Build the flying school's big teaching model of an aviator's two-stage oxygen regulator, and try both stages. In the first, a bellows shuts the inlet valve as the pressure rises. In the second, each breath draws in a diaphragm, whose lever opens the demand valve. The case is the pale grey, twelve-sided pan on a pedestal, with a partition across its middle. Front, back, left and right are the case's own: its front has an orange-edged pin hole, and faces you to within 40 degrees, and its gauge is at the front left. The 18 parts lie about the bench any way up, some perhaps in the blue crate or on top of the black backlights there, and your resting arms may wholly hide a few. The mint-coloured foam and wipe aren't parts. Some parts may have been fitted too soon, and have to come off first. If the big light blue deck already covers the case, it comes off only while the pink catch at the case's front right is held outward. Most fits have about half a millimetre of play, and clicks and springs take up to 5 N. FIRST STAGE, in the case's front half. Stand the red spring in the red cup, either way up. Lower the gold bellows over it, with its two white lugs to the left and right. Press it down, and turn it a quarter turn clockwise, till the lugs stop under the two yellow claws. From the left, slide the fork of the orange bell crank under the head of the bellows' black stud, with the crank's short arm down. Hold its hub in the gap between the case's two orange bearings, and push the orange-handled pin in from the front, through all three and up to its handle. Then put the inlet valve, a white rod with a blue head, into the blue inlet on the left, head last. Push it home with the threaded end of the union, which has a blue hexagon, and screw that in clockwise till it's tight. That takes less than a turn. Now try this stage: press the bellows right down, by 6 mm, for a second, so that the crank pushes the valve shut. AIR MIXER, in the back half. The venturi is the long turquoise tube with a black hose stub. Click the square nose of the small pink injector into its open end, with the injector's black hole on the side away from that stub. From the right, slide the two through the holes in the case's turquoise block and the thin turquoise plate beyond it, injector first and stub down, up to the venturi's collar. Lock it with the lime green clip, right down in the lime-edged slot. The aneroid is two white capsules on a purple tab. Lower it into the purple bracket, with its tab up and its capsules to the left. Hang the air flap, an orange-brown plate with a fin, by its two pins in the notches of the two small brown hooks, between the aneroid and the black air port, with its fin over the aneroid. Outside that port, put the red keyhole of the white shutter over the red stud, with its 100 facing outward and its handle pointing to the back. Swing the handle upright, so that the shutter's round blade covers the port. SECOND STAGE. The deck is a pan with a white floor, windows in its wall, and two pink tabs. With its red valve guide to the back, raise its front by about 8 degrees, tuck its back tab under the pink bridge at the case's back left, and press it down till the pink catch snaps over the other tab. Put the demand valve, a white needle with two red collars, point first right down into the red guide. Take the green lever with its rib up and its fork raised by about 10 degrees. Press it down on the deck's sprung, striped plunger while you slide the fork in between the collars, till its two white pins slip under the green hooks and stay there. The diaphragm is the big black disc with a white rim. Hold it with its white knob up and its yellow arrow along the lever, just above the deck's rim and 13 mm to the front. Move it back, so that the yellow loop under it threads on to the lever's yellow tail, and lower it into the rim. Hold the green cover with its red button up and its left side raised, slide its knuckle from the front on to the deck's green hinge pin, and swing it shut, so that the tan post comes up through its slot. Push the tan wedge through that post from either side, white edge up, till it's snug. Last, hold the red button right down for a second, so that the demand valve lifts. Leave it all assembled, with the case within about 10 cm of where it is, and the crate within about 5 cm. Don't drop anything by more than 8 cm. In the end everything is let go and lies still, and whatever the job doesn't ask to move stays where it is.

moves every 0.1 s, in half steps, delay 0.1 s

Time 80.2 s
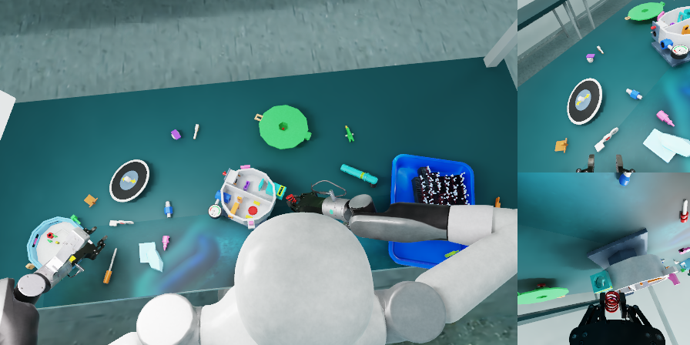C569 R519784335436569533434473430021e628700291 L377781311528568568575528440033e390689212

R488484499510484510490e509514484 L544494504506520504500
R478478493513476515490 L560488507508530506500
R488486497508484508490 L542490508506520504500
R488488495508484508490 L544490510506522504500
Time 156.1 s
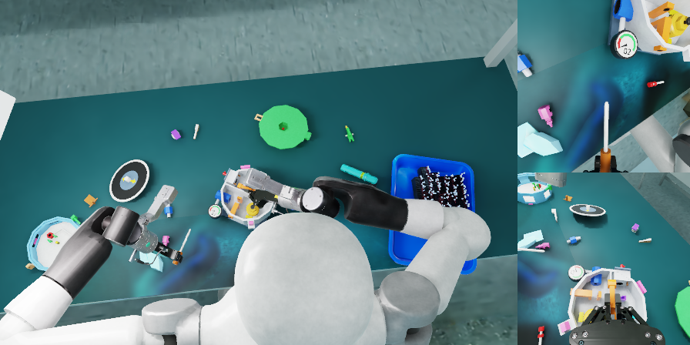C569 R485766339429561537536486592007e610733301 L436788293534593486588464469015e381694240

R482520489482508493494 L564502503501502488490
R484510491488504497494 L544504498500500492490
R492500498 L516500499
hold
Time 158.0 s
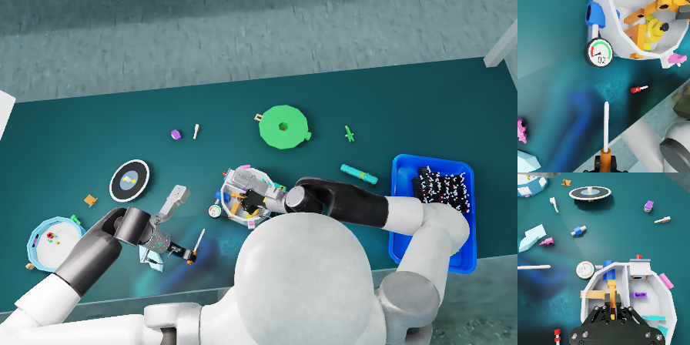C569 R480778336436570530541499591007e601737305 L445788294539591486585458468015e381700242

R500520496
R500520498
R500520498e498494504
R500518498e498494506
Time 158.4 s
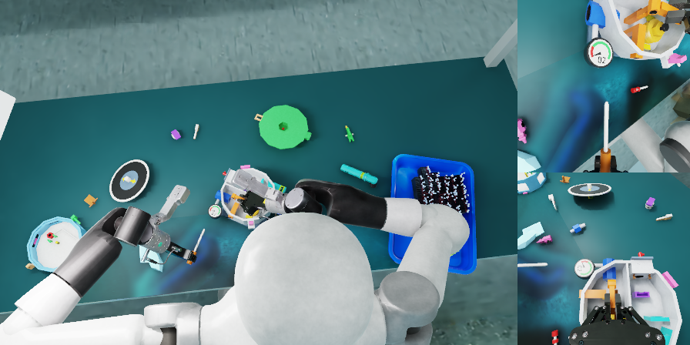C569 R480781336435570530541499591007e601738305 L445788294539591486585458468015e381700242

R502512500
R504508500
R502504500
R502504500
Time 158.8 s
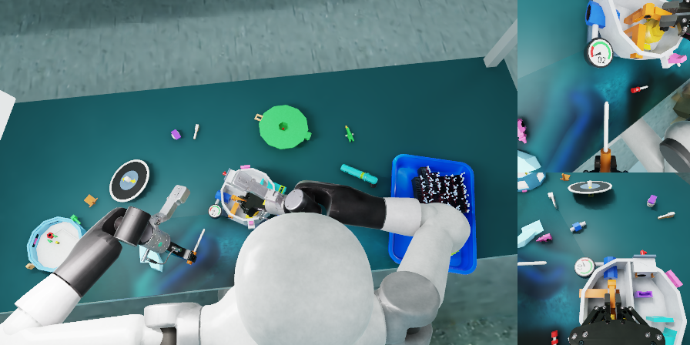C569 R480783335436570530541499591007e601737305 L445788294539591486585458468015e381700242

R502504500
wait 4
L524500505498504496490
L548502508500504490490
L536498508494506494490
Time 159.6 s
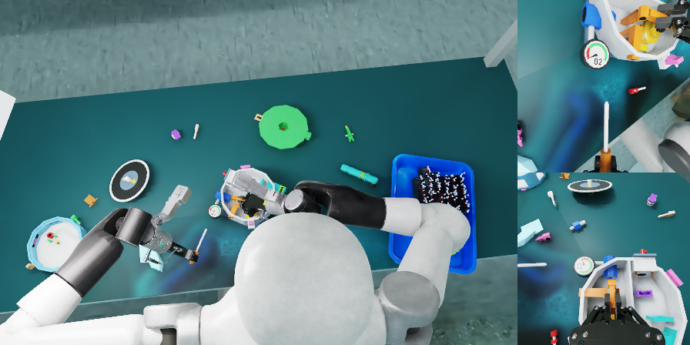C569 R480783335436571530541499591007e601737305 L448788294541590486584457467015e381702243

L535498518494508496490
L539500528494508498490e503510568
L545500530496510496490e507512572
L541500528498510496490e507510562
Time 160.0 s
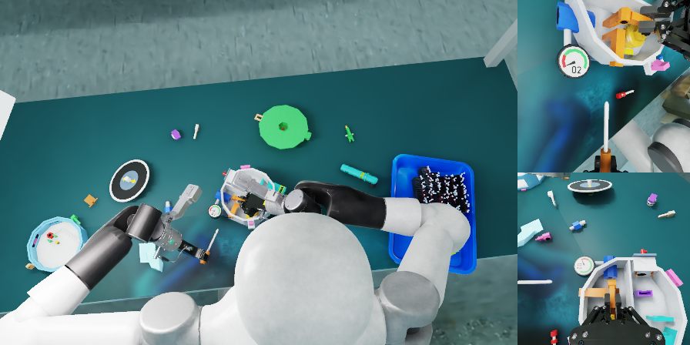C569 R480783335436571530541499591007e601737305 L456789294545587481581451467015e381706249

L523498523
L511506515
L507510514
L505508514
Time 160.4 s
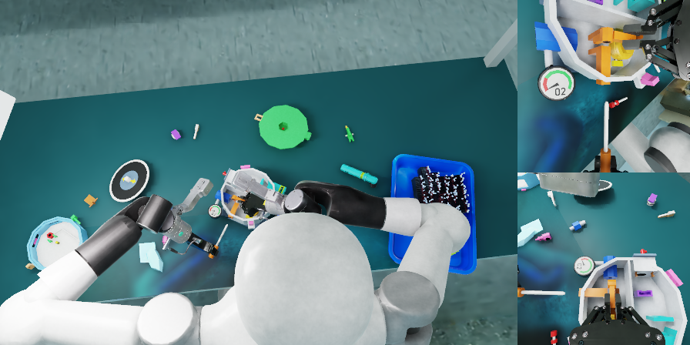C569 R480783336436571530541499591007e601737305 L461790298545587479579450464015e382708257

L503508512
L503508512
L503508512
L504508510e503490520
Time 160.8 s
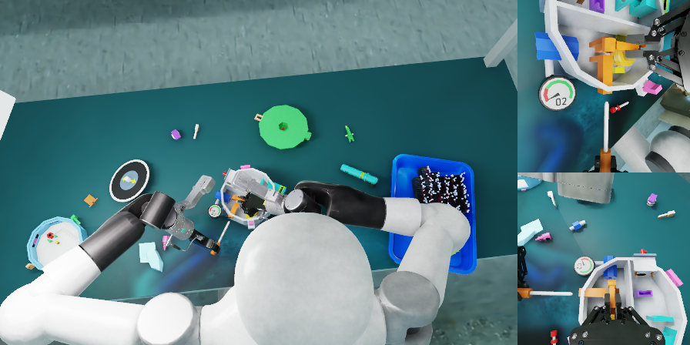C569 R480783336436571530541499591007e601737305 L462791301546587479579450464015e383709260

L502504506e501488514
L498500506
hold
hold
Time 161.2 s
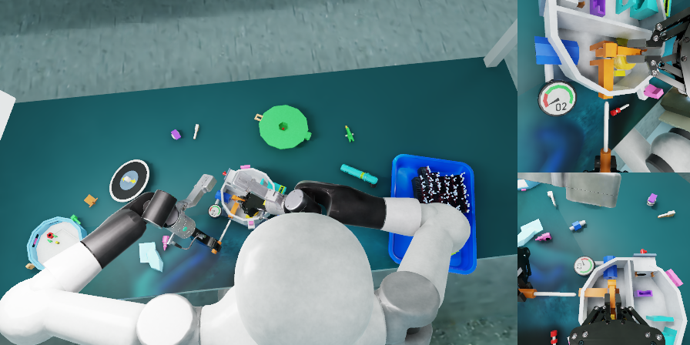C569 R480783336436571530541499591007e601737305 L462792302546587479579450464015e383708262

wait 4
R500506500
R500512500
R500512500
R500512498
R500512498
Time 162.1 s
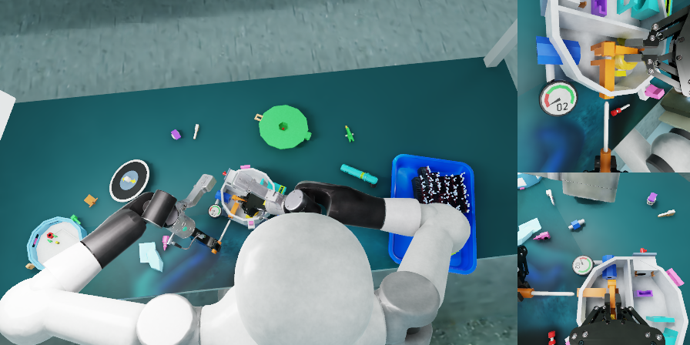C569 R480785336436570530541499591007e601737305 L462792302545587479579450464015e383708262

R500510496
R500508498
R500506498
R500506498
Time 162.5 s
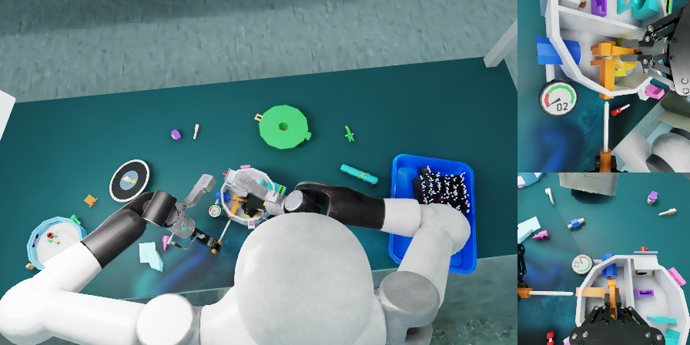C569 R480786336436570530541499591007e601738305 L462792302545587479579450464015e383708262

R500504496
R500506498
R500508498
R500510496
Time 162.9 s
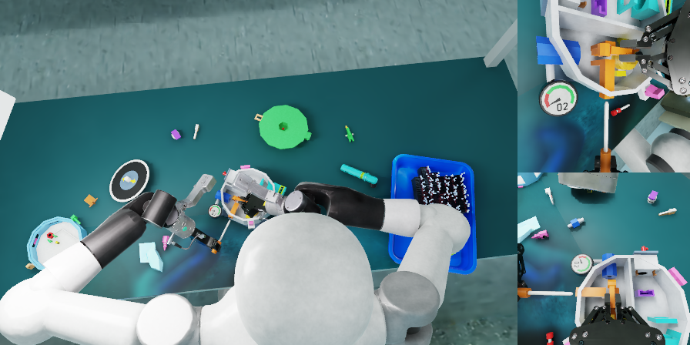C569 R480787336436570530541499591007e601738304 L462792302545587479579450464015e383708262

R500514496
R500518496
R502516494
R500500500500500500494
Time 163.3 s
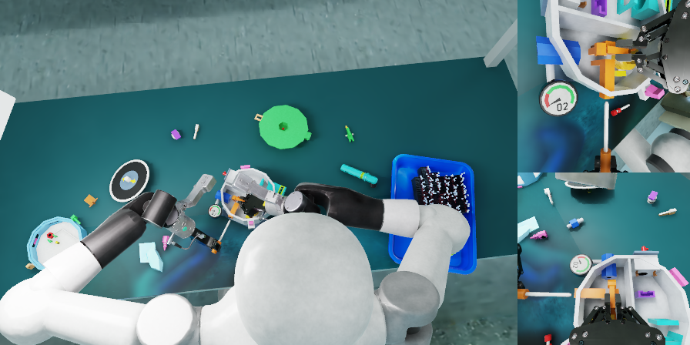C569 R480788337435570531541498591007e601738304 L462792302545587479579450464015e383708262

R500500500
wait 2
R502494498
R502486496
R502480494498500498494
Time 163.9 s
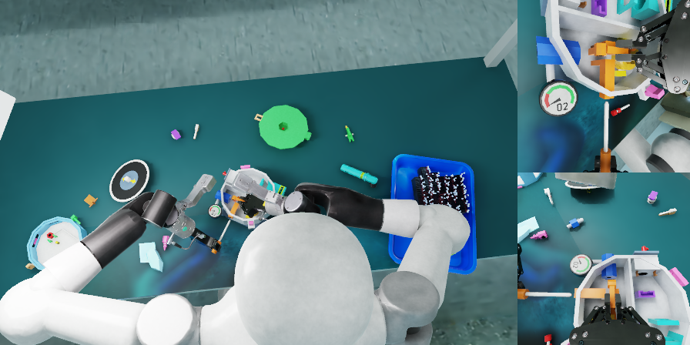C569 R480788336435570531542499591007e601738304 L462792302545587479579450464015e383708262

R502478494
R500484498
R498492500
hold
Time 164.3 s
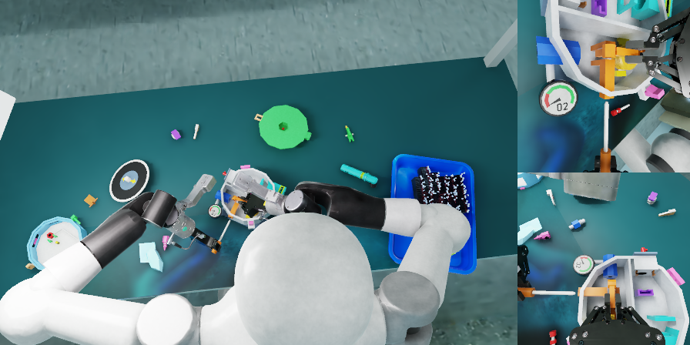C569 R481785336436571530542499591007e602738305 L462792302545587479579450464015e383708262

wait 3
R498504498
R498510498
R498512498
R500512496
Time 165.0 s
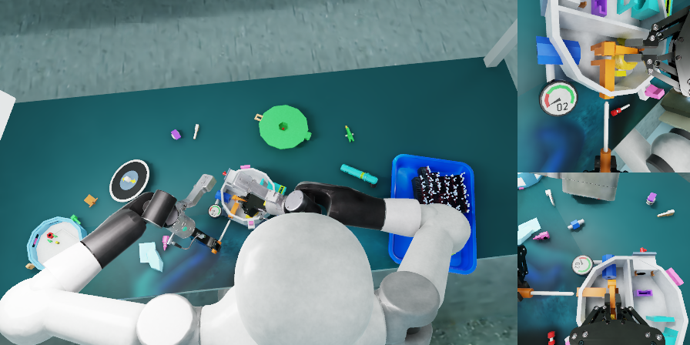C569 R481785336436570531542498591007e602738305 L462792302545587479579450464015e383708262

R500508496
R500508496
R500508498
R500510498
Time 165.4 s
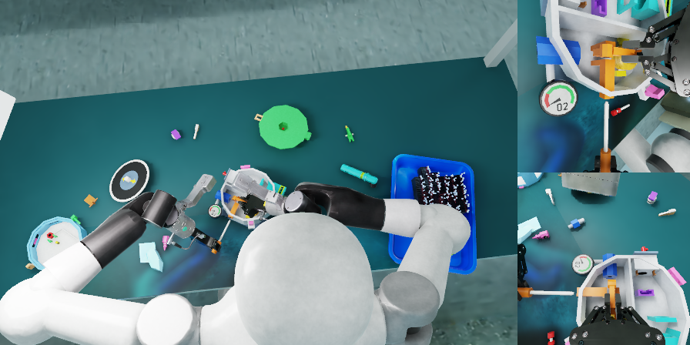C569 R481786336436570530541499591007e602738304 L462792302545587479579450464015e383708262

R500508498
R500510498
R500512496
R500516496
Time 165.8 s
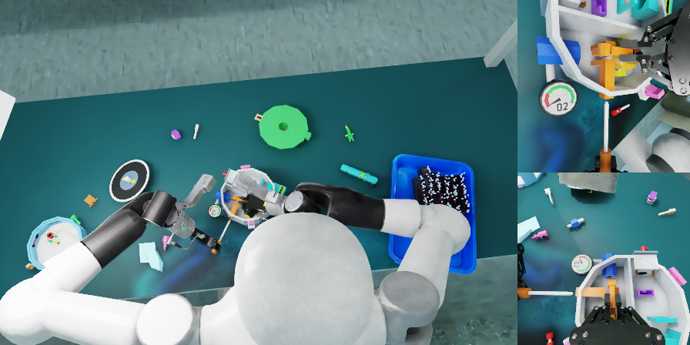C569 R480787336436570531542498591007e602738304 L462792302545587479579450464015e383708262

R500520496
R502518494
R500500500500500500494
R500500500
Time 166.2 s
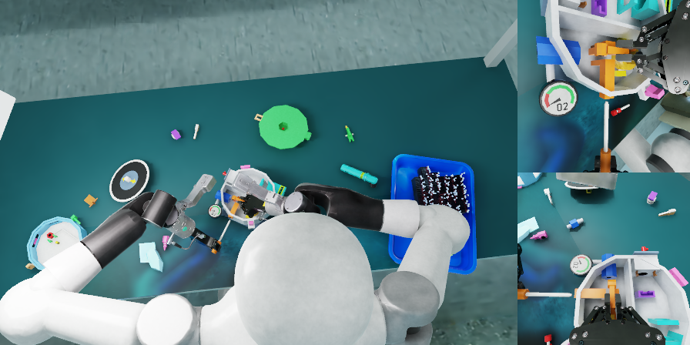C569 R480788336435569531542498591007e601738304 L462792302545587479579450464015e383708262

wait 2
R502494498
R502488496498500500494
R502484494
R502482498498500498494
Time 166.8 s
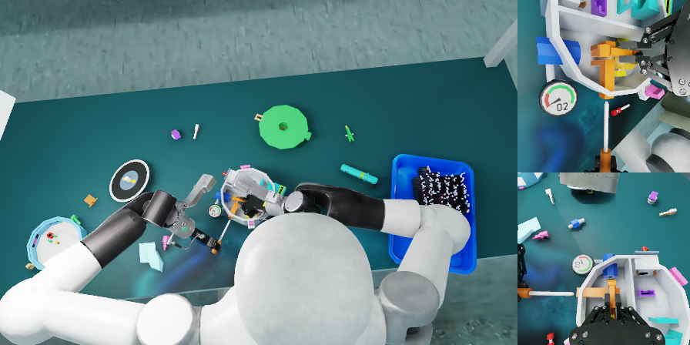C569 R480786336435570530542499591007e602738304 L462792302545587479579450464015e383708262

R502488498
R498492502
hold
hold
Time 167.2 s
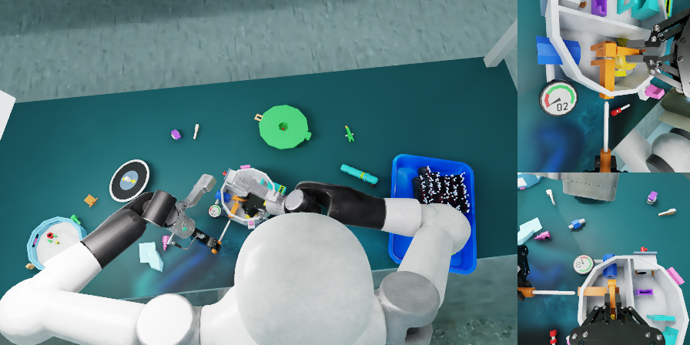C569 R481785336436571530542499591007e602737305 L462792302545587479579450464015e383708262

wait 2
R500506500
R500512500
R500514498
R500512496
R500510496
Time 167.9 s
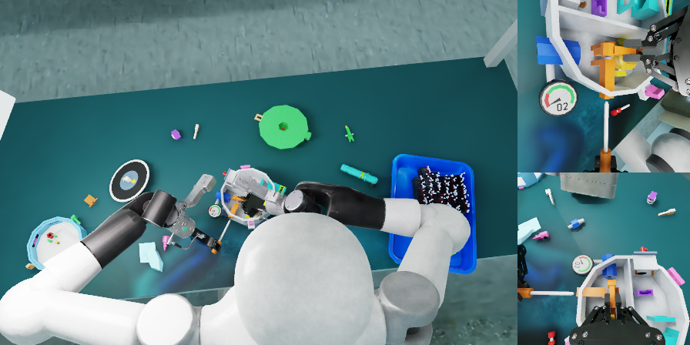C569 R481786336436571530542499591007e601738305 L462792302545587479579450464015e383708262

R500510496
R500508498
R500508498
R500508498
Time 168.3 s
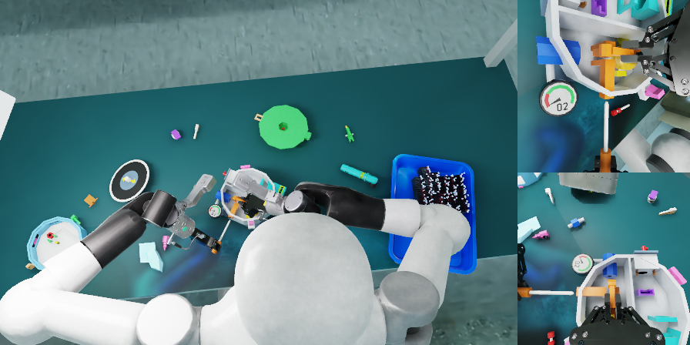C569 R481787336436571530542499591007e601738304 L462792302545587479579450464015e383708262

R500510496
R500512496
R500516496
R500522496
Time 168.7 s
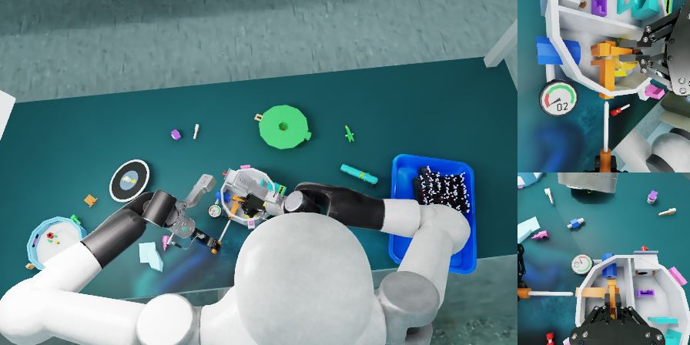C569 R480787336435570531542499591007e601738304 L462792302545587479579450464015e383708262

R502518494
R504514494
R500500500500500500494
hold
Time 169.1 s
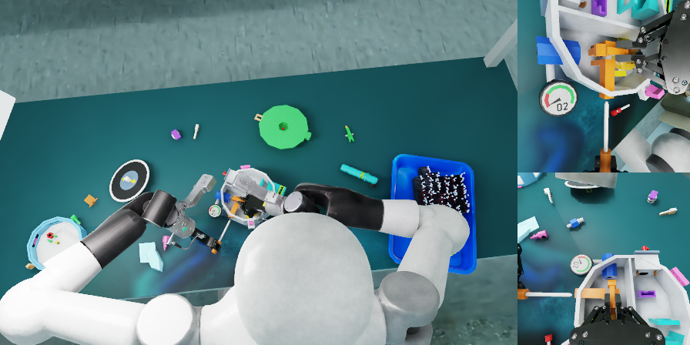C569 R480788336435570531542499591007e601738304 L462792302545587479579450464015e383708262

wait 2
R502494498
R502486496
R504482496
R504480498498500500494
R502488500
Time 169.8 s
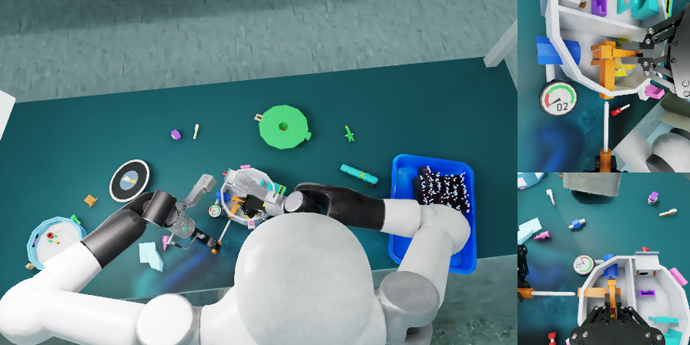C569 R480786335435570530541500591007e601738304 L462792302545587479579450464015e383708262

R500494502
hold
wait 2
R500506500
R502512500
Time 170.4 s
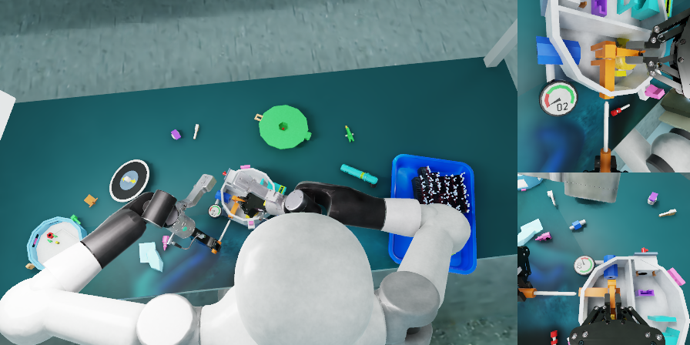C569 R480785335435570530542500591007e602738305 L462792302545587479579450464015e383708262

R502514500
R502512500
R502510500
R500510498
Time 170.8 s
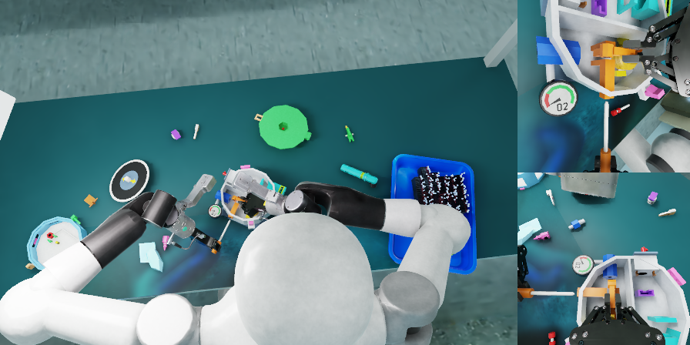C569 R480786336435570530542499591007e602738304 L462792302545587479579450464015e383708262

R500510498
R500508498
R500508498
R500510498
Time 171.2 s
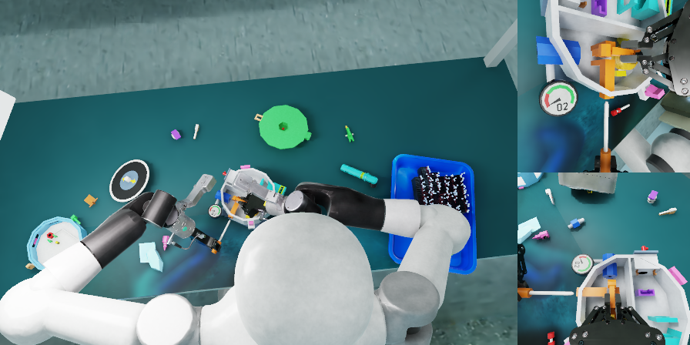C569 R480787336435570530542499591007e602738304 L462792302545587479579450464015e383708262

R500512498
R500516496
R502520496
R502518494
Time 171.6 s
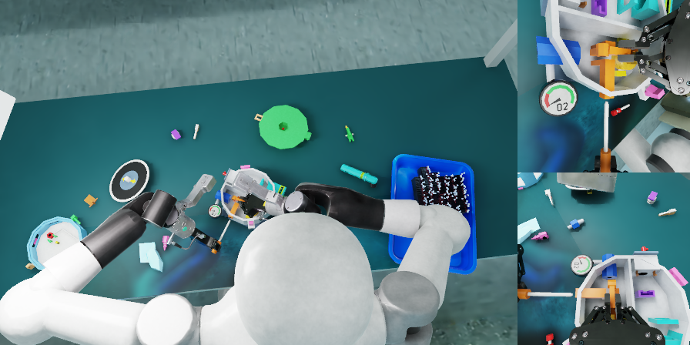C569 R480787336435569531542499591007e602738304 L462792302545587479579450464015e383708262

R500500500500500500494
R500500500
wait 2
R502494498
R502488496
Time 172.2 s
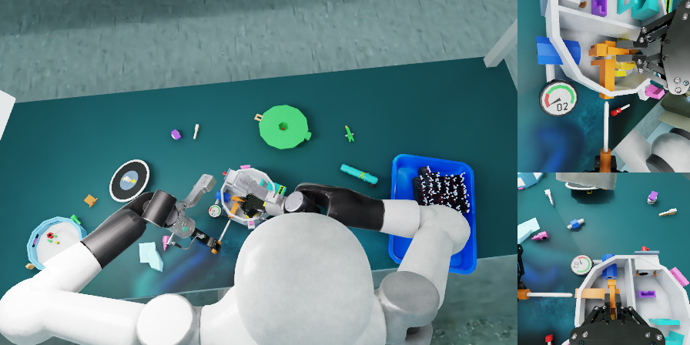C569 R480788336435569531542499591007e601738304 L462792302545587479579450464015e383708262

R504484496498500498493
R502482498
R500486502
R500496500
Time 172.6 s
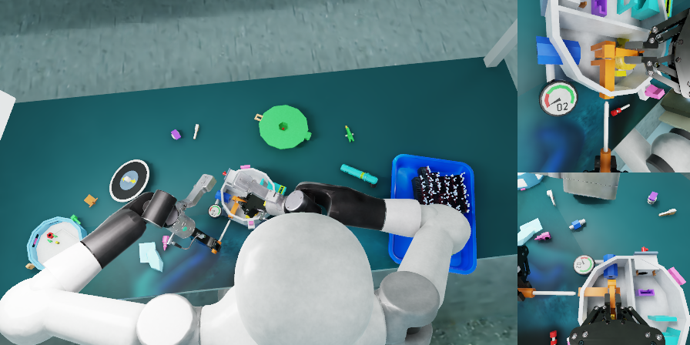C569 R480785335435570530542500591007e602738304 L462792302545587479579450464015e383708262

hold
hold
R500506500
R502512500
R502514500
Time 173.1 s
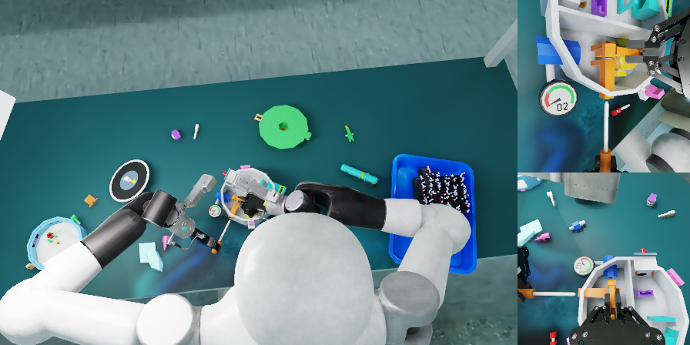C569 R480784336435570530542499591007e602738304 L462792302545587479579450464015e383708262

R502512500
R500510500
R500510498
R500508498
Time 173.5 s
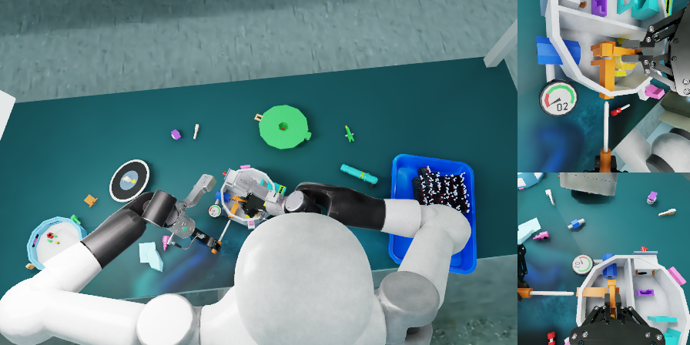C569 R481786336435570530542499591007e602738304 L462792302545587479579450464015e383708262

R500508498
R500508498
R500510498
R500512498
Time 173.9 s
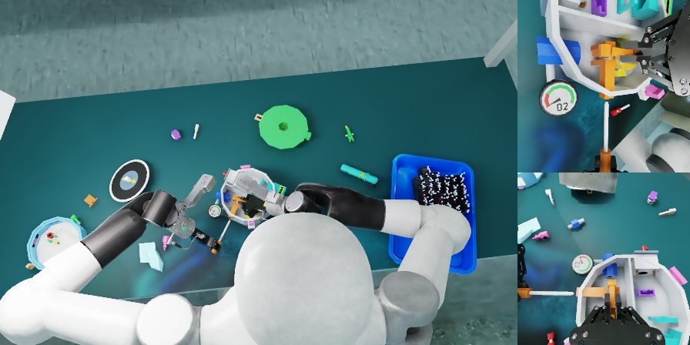C569 R480787336435570530542499591007e602738304 L462792302545587479579450464015e383708262

R500516496
R502522496
R502520496
R500500500500500500494
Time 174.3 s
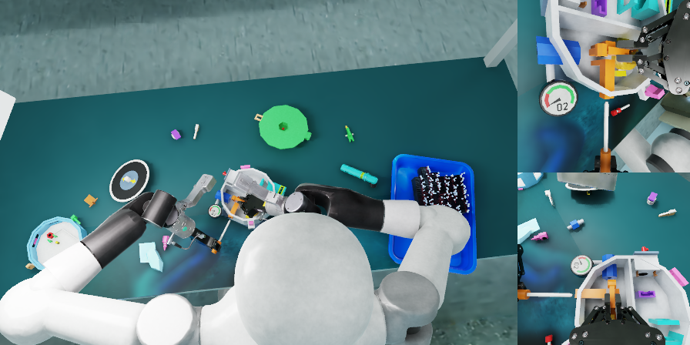C569 R480788336435569531542499591007e602738304 L462792302545587479579450464015e383708262

R500500500
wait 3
R502496498
R504488498498500498494
R504482496496500498493
R502480498
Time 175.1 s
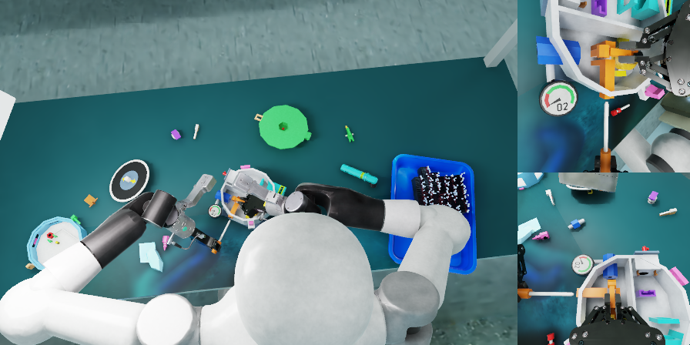C569 R480787336435570530542500591007e602738304 L462792302545587479579450464015e383708262

R500486500
R500494500
hold
hold
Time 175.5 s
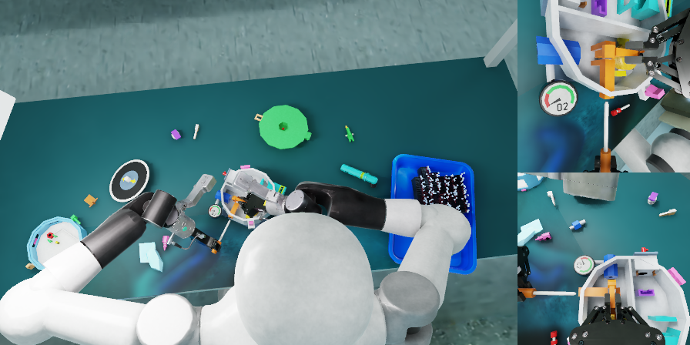C569 R480785335435570530542500591007e602738304 L462792302545587479579450464015e383708262

R500504502
R500510502498502500494
R500512500
R498510498
R498508498
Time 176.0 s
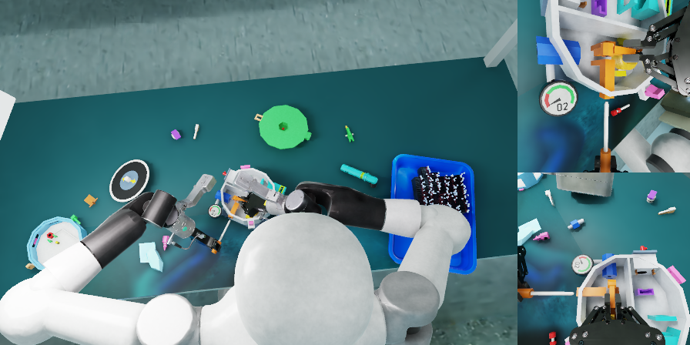C569 R481786336436570530543501590007e602738304 L462792302545587479579450464015e383708262

R498506496
R498506496
R498508496
R498508496
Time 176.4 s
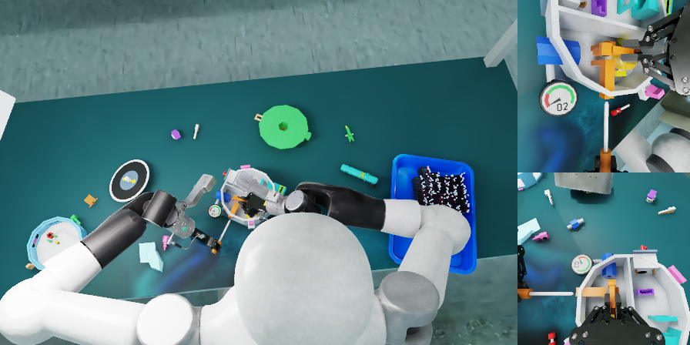C569 R481787336435570530543500590007e602738304 L462792302545587479579450464015e383708262

R500510496
R500512496
R500518496
R500522496
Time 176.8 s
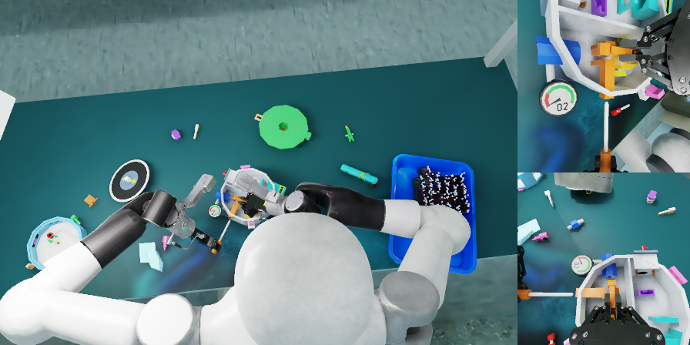C569 R480787336435570530543500590007e602738304 L462792302545587479579450464015e383708262

R500500500500500500494
R500500500
R498502500
hold
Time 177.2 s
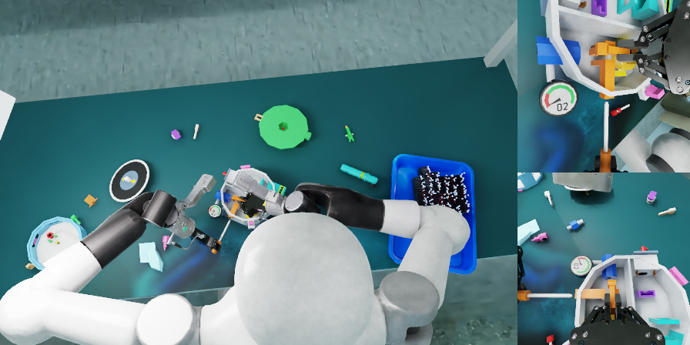C569 R480787336435569531543500590007e601739304 L462792302545587479579450464015e383708262

hold
hold
R500496498
R502488496
R502482494
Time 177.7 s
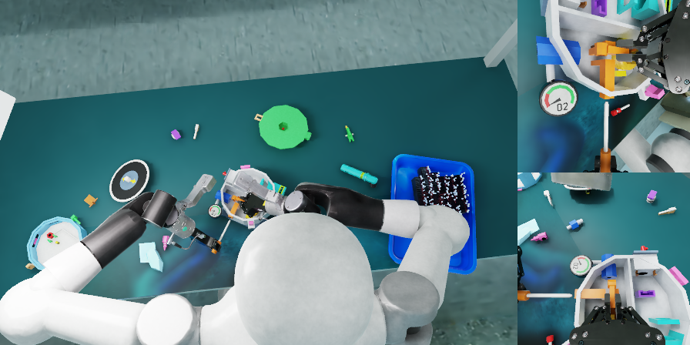C569 R480787336435570530543500590007e601739304 L462792302545587479579450464015e383708262

R502480496500498500494
R500488500
R500492502
hold
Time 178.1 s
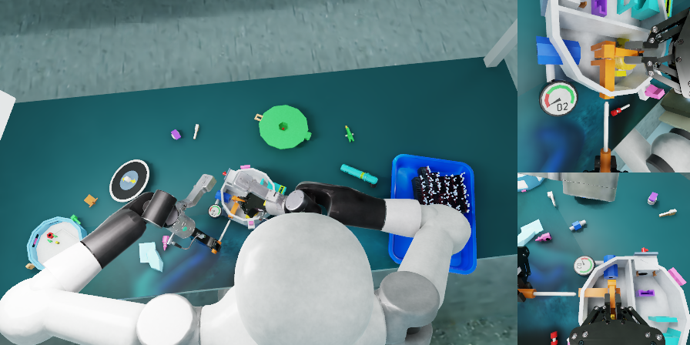C569 R480785335435570530542500591007e602738304 L462792302545587479579450464015e383708262

hold
R500504500
R500510500500500498494
R500512500
R500510498
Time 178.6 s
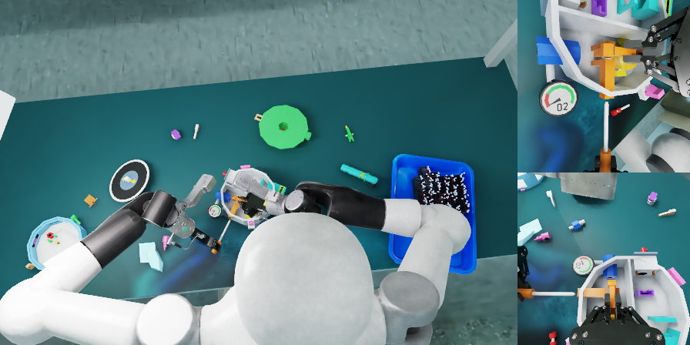C569 R480786336435570530542500591007e602738304 L462792302545587479579450464015e383708262

R500508498
R498506498
R498506498
R498506498
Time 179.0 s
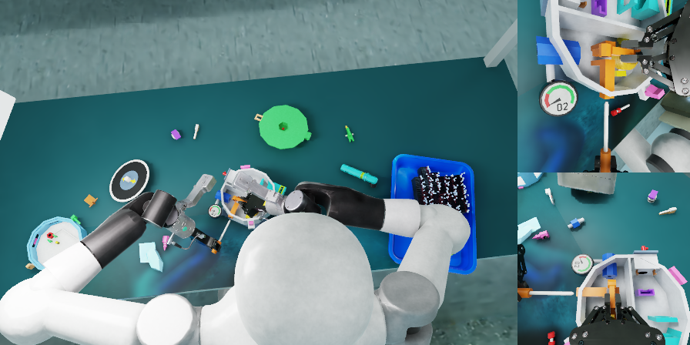C569 R480787336436571530542500591007e601738304 L462792302545587479579450464015e383708262

R498508498
R500510498
R500510496
R500514496
